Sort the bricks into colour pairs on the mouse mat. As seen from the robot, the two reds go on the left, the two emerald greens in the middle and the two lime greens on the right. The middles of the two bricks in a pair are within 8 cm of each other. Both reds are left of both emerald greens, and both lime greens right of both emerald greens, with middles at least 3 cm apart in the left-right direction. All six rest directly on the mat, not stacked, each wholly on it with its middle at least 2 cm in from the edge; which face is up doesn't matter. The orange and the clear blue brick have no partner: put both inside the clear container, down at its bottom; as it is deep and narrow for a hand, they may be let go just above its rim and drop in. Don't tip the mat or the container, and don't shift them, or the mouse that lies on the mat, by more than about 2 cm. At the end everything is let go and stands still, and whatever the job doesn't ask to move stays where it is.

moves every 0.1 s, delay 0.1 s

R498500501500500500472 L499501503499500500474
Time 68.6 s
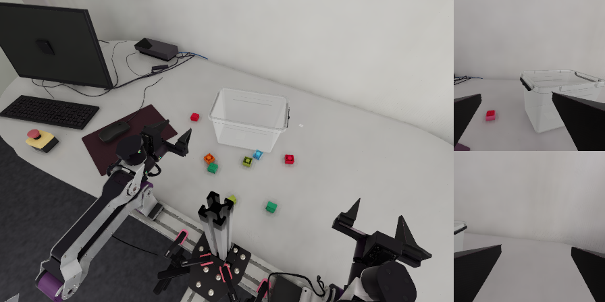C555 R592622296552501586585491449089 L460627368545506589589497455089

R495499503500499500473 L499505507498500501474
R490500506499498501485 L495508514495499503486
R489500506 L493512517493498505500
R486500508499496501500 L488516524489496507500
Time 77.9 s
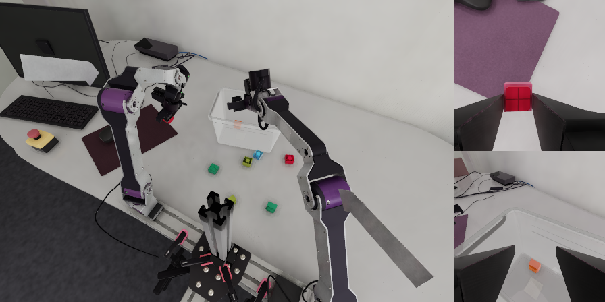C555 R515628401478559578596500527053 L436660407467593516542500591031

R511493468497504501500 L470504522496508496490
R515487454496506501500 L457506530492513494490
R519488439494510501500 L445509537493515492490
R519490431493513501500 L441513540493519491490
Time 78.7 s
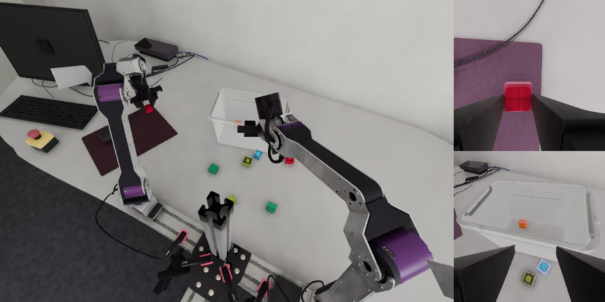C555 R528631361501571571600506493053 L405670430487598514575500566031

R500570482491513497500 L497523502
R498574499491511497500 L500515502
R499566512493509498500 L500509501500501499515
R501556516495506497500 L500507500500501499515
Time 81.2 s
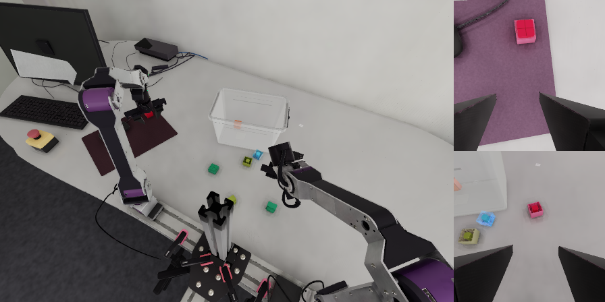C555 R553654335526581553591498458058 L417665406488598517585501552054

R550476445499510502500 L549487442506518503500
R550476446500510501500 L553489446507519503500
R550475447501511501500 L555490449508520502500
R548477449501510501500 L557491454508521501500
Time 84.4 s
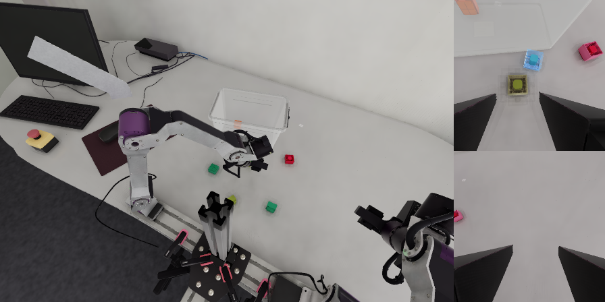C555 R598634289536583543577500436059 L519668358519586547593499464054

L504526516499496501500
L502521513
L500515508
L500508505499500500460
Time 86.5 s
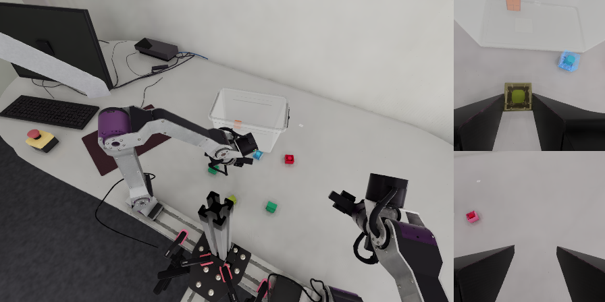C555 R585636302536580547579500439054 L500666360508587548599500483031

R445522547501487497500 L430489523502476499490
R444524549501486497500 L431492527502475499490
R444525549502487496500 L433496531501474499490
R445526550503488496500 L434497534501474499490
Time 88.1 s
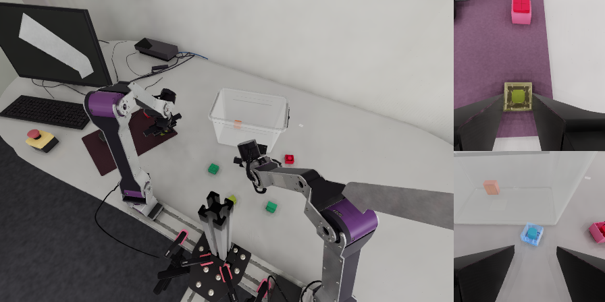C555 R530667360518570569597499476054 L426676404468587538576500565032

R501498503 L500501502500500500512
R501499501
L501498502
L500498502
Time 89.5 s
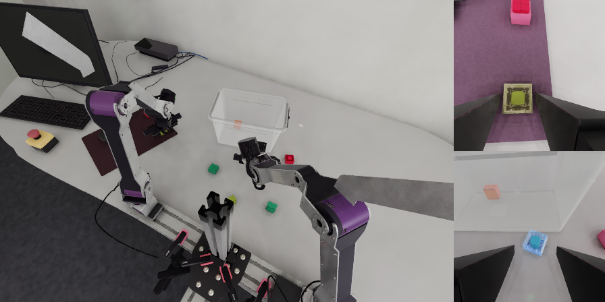C555 R529669366517568571597501476054 L426676404468587538576500565045

R504519515
R503512510
R502508507
R501505505500501500460
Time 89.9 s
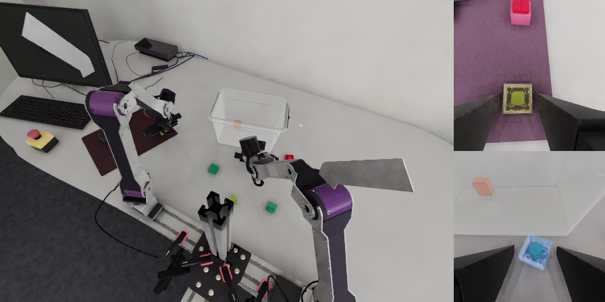C555 R531675371518569570597500475054 L426676404468587538576500565045

R501504503500500500460
R501502502500500500460
R501501501500500500468
R500501500500500500468
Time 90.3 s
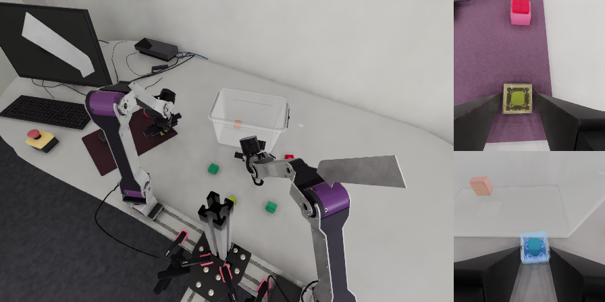C555 R531676372518569570597500475033 L426676404468587538576500565045

R500500500500500500468
R499494493
R497487486
R494471473501498500490
R489456465504497501490
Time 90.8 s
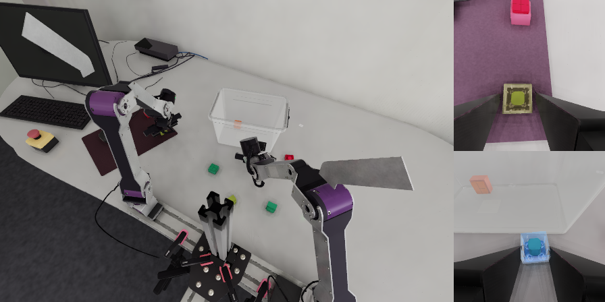C555 R530673368517569570597500476033 L426676404468587538576500565045

R491440466508494502490
R494431469510491502490
R499425481512489502490
R501422491514488502490
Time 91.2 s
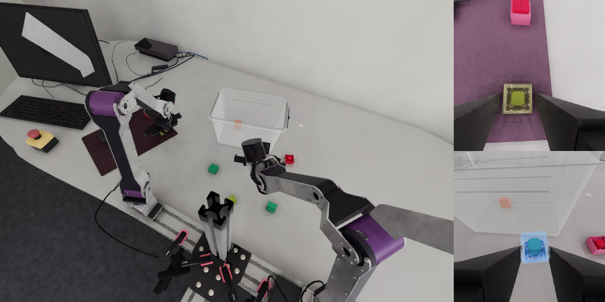C555 R528653358510562578599503485033 L426676404468587538576500565045

R504428513516489502490
R508435531517489501490
R510457552516490500490
R510477565515491499490
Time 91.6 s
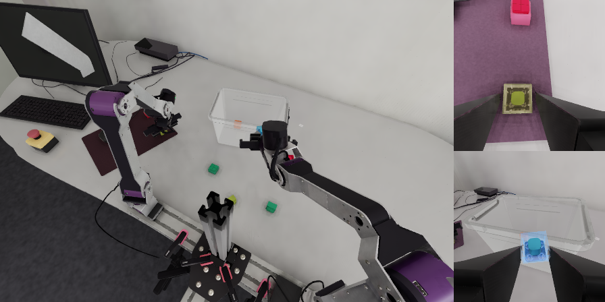C555 R528626364493544589600505506033 L426676404468587538576500565045

R509502567511493498490
R508516565509495498490
R505518549505497499490
R504517535502498499490
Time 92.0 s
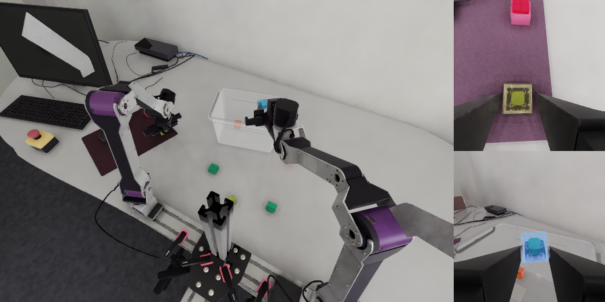C555 R531624388484529594599502517033 L426676404468587538576500565045

R501511521
R501503514
R500501508501500500522
R500501505501500500522
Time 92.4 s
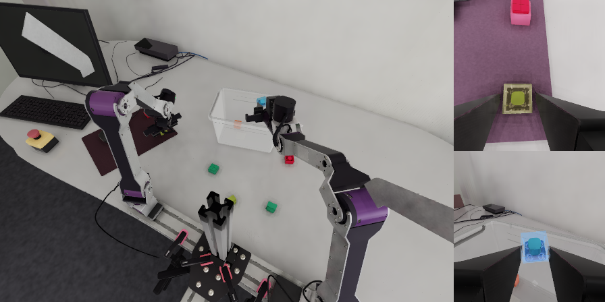C555 R531628396483528594598501518034 L426676404468587538576500565045

R500500502501500500518
hold
hold
hold
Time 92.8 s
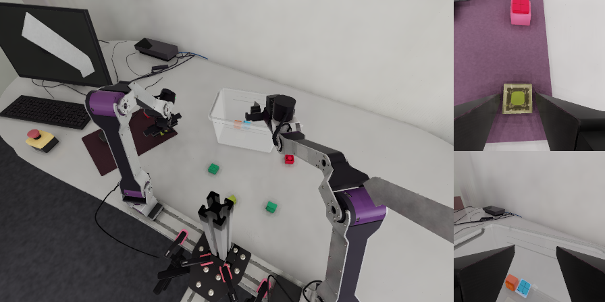C555 R531627397483527595598501518053 L426676404468587538576500565045

hold
hold
hold
R506498491499501500506 L504491496
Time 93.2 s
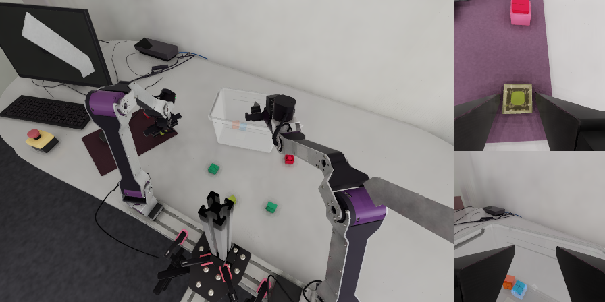C555 R531627397483527595598501518053 L426676404468587538576500565045

R512496481498502500506 L507482492
R524494463496505499500 L520475478501502500500
R532487449495508499500 L530474465502504500500
R539488439492511500500 L542479454501508501510
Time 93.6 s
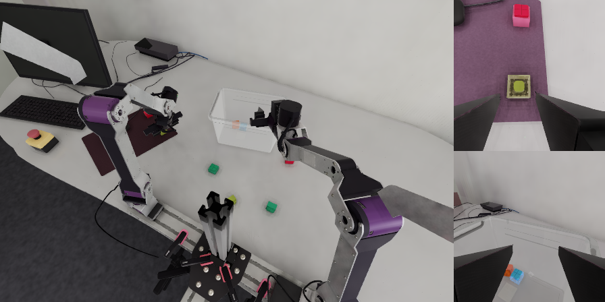C555 R537628388486531594599500514059 L430670399468587538576500565045

R541489434490513500500 L547483451501509501510
R541491433489516500500 L552488451501511501505
R540491433488517501500 L554490453502512501500
R539493433488517502500 L557492457501513501500
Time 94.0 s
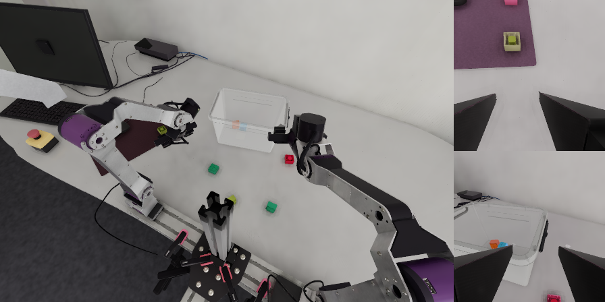C555 R554627361507549587600500492059 L451664378471586543583499556054

R541493433488519502500 L559493459501514502500
R540495433487519503500 L562493463502515502500
R539496434487518504500 L565495465501516502500
R540497435489518504500 L567497468501516502500
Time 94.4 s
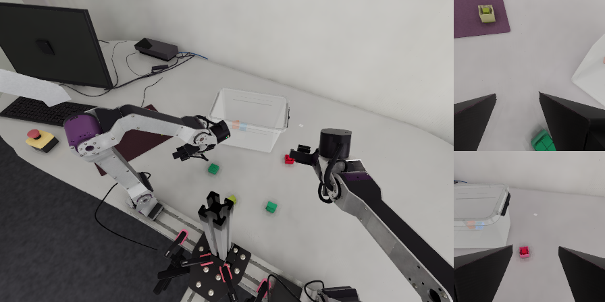C555 R568627338523564573595500470059 L471661364477585548590499544054

R541498435490519505500 L568499471502515502500
R541502434490518505500 L570500475503515502500
R540504434491516505500 L570501477503515502500
R537507439493513505500 L572503482503513501500
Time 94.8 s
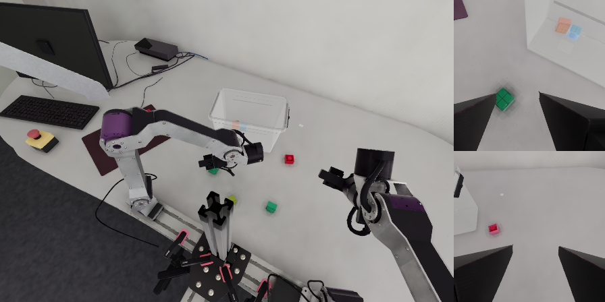C555 R586628310534578553585499447059 L500659353487583555597500523054

R534509444495512504500 L573504485503513501500
R527510456497510503500 L573505491503512501500
R520511466498507502500 L573506494503512501500
R512511477499504502500 L571508500503510500500
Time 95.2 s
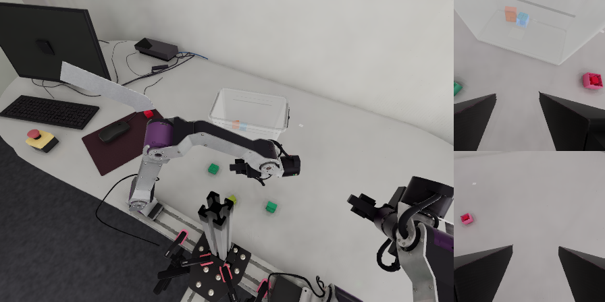C555 R597631293536582545579500439059 L528659350497580560600499506054

R508510484499504501500 L569510504502509500500
R503506492 L562512509502507500500
R500502497 L556513512502505500500
L542515513501503500500
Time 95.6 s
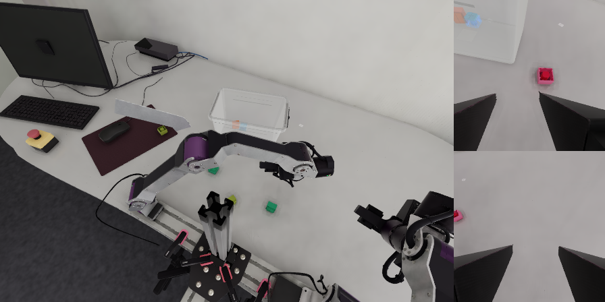C555 R598634290536583543577500436059 L550660352504579562600499496054

L532516515501502500500
L518515515
L511514513
L504509508
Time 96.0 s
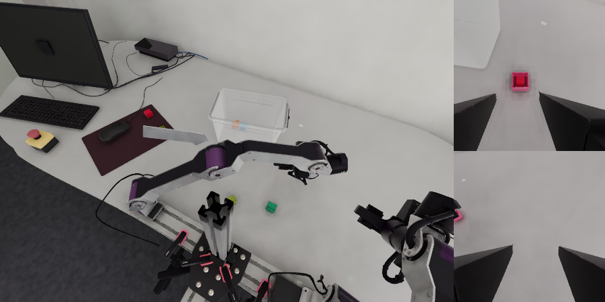C555 R598634290536583543577500436059 L561664356506578562600498492054

L501506504
L500503502
L499502501
L499502501
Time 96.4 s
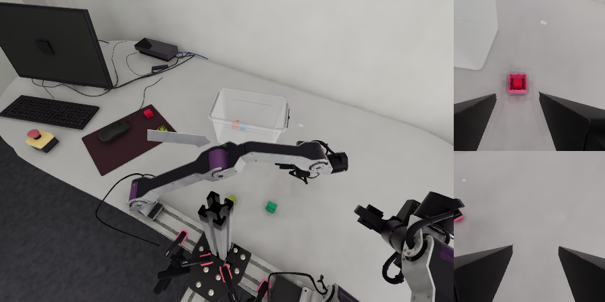C555 R598634289536583543577500436059 L562665357506578562600498493054

L499502501
L499502501
hold
hold
hold
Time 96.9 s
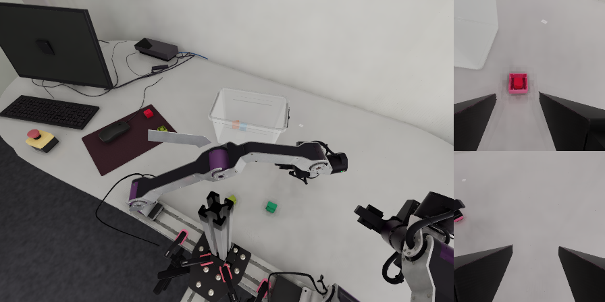C555 R598634289536583543577500436059 L562666357505578562600499493054

hold
L500507507495500500500
L501514514491500500500
L500521521489499501500
L501525523489499501500
L501521516494500500500
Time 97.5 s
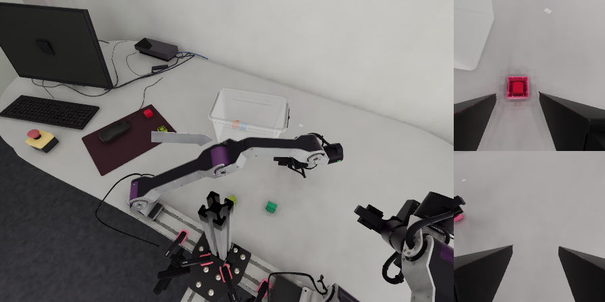C555 R598634289536583543577500436059 L563671363505585553600499492054

L500516509
L501509502499500500460
L501506499499501500460
L502504499500501500461
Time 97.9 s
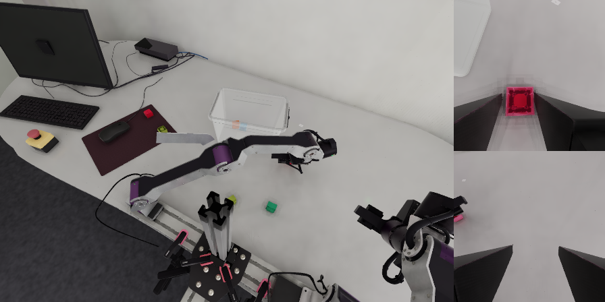C555 R598634289536583543577500436059 L562676367505586550600499493035

L501501498500501500470
L501502498499500500470
L501502497499500500470
L501502498
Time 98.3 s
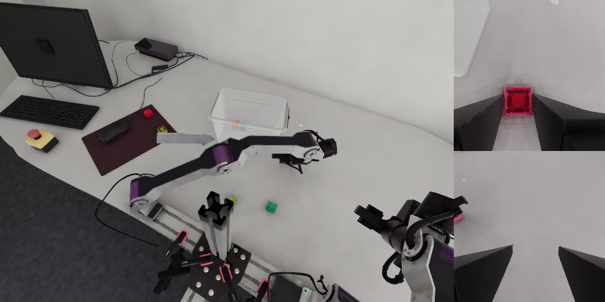C555 R598634289536583543577500436059 L563676367505586550600499493031

L500502498
L500502498
L500501498
L500501498
L500501498
hold
L499490493
L499480487
L490465479499502502490
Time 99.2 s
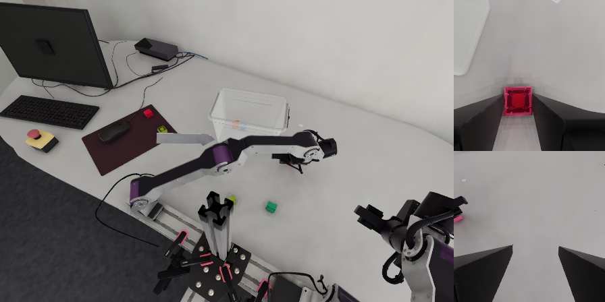C555 R598634289536583543577500436059 L561675365503587548600500493031

L485452473499503501490
L473451476499503501490
L463458480498504501490
L450467486497504502490
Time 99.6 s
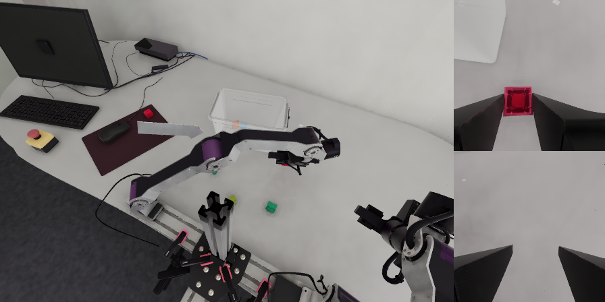C555 R598634289536583543577500436059 L554663356502589545599503490031

L443471491496504502490
L435475496495505503490
L430477502495506502490
L425481508494506502490
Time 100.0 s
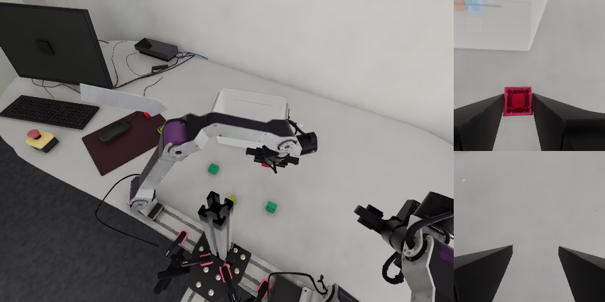C555 R598634289536583543577500436059 L528656351500593536597508479031

L424484510494507501490
L424488515494507499490
L424490518495507498490
L425492522496506497490
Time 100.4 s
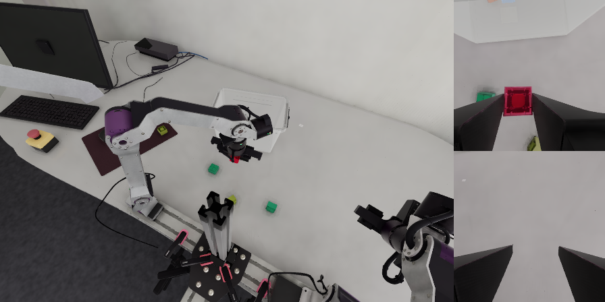C555 R598634289536583543577500436059 L503653354502596526594507466031

L426495524496506496490
L430497527498506495490
L433498528499504494490
L439499528501503494490
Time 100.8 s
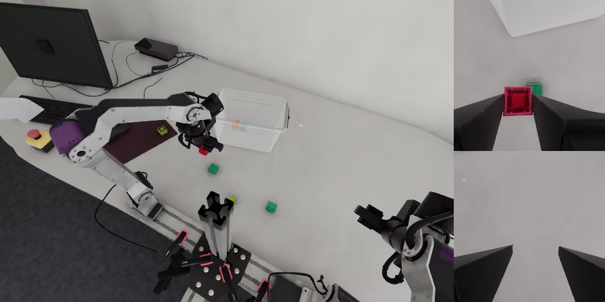C555 R598634289536583543577500436059 L474653363511598517586499449031

L441500529502503495490
L443502530502503495490
L442504531502502495490
L439506535504503496490
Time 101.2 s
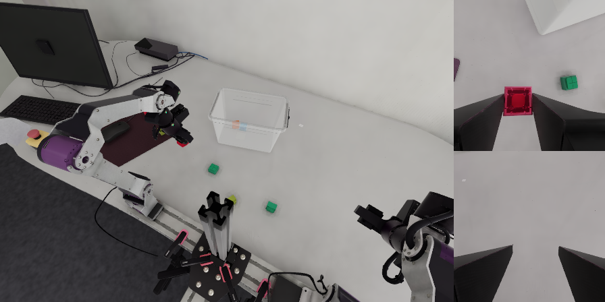C555 R598634289536583543577500436059 L455654372520596517580494440031

L436508538504503496490
L434509543505503495490
L434512545505503496490
L435514547505502497490
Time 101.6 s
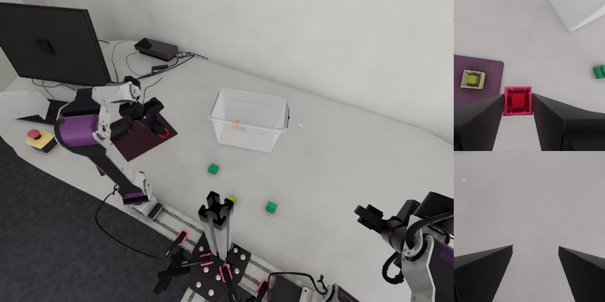C555 R598634289536583543577500436059 L430657389530593522571493430031

L437515548506502497490
L439517550506502497490
L441519551505502498490
L446524550505502499490
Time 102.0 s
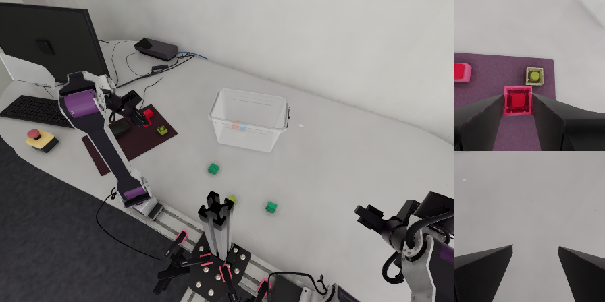C555 R598634289536583543577500436059 L410662405535589528567497425031

L450527550505502499490
L466529533
L480529518
L492521506
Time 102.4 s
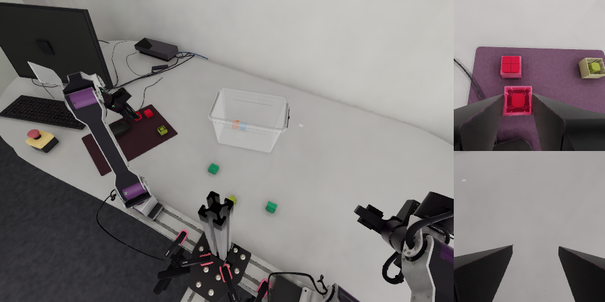C555 R598634289536583543577500436059 L395671421538587532565500424031

L495513503
L496507502501500501515
L496503502501500502515
L497503501500500502512
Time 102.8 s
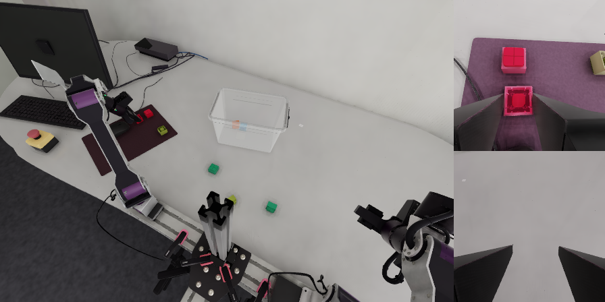C555 R598634289536583543577500436059 L394676422538587532565500424044

L497501500
L497500500
L497500500
L497500500
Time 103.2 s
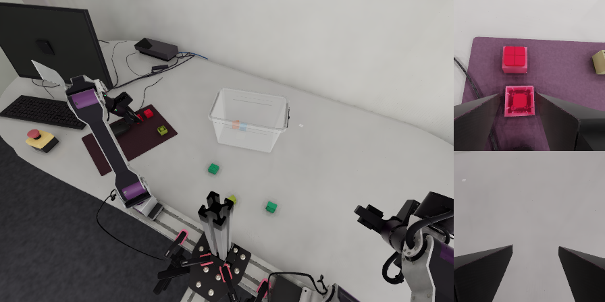C555 R598634289536583543577500436059 L394676422538587532565500424044

L498499500
hold
hold
hold
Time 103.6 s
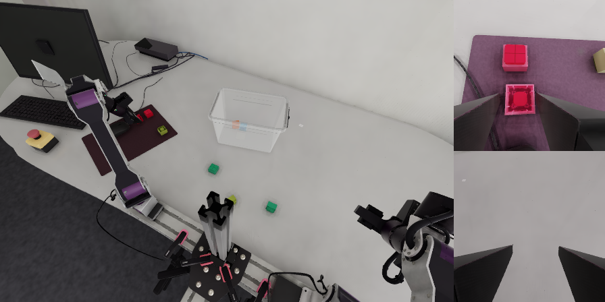C555 R598634289536583543577500436059 L394676422537587532565500424044

L500489500
L500479500
L512471490498499500500
L525467482497498501500
L543471468493497501510
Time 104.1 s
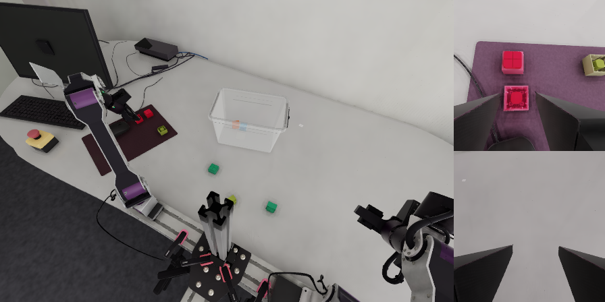C555 R598634289536583543577500436059 L395670419537588531566499425044

L556476459490497501510
L561482455489496502505
L560485454489495504500
L560488453490494506500
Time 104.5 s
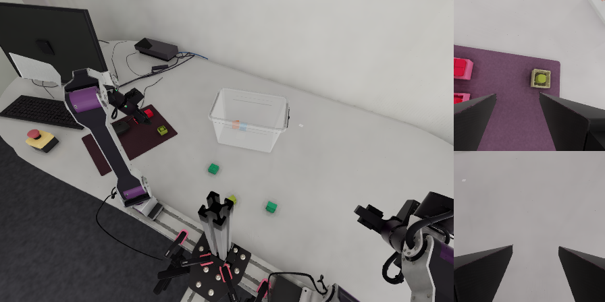C555 R598634289536583543577500436059 L415663404533593519572489432054

L560489454491494507500
L561491454494494507500
L561493454495493507500
L560495454498494507500
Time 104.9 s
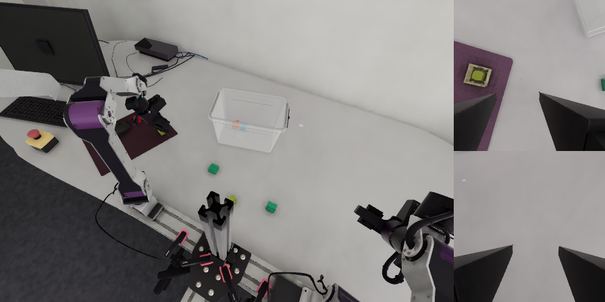C555 R598634289536583543577500436059 L437660387522597510583487445054

L559497455500495507500
L556499456501496506500
L554501458502497505500
L553504460503498503500
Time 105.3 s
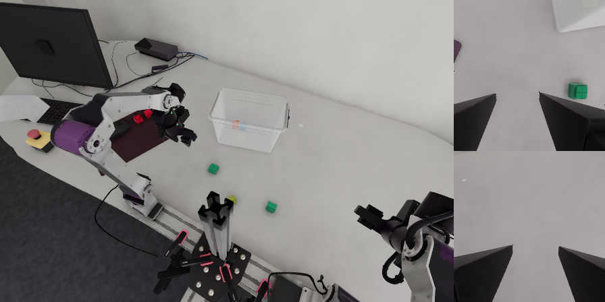C555 R598634289536583543577500436059 L459659371511599511591495458054

L552506460503500502500
L546511464502500502500
L541514469502501502500
L526517479
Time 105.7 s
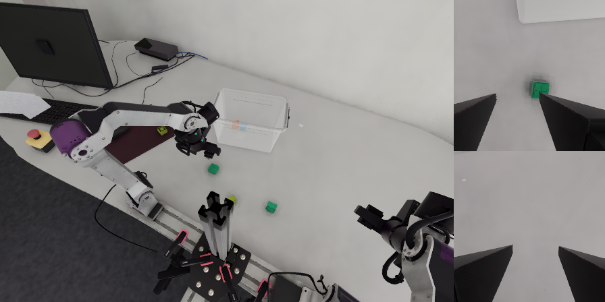C555 R598634289536583543577500436059 L478662358508598516593499464054

L514517487
L504511494
L501506496
L500502498
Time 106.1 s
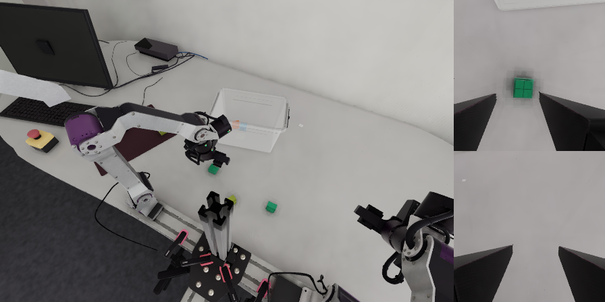C555 R598634289536583543577500436059 L484666354507598516592500462054

hold
hold
hold
hold
hold
